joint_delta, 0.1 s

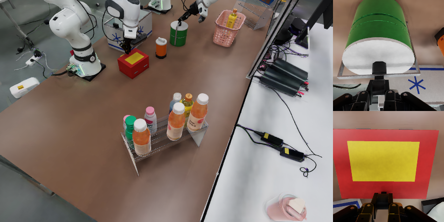R joints 6 -28 33 -169 32 128 22, 196 -346 128, -25 4 -97, -19 -98 0, 19. L joints -23 34 -18 -91 -21 91 -39, 358 106 189, -70 -9 -71, 12 -99 0, 21. Camera 867 -1152 877, -24 54 -81, 88 47 5

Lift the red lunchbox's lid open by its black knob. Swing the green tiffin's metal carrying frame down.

R469537481539473453482481 L481432499409510590492479
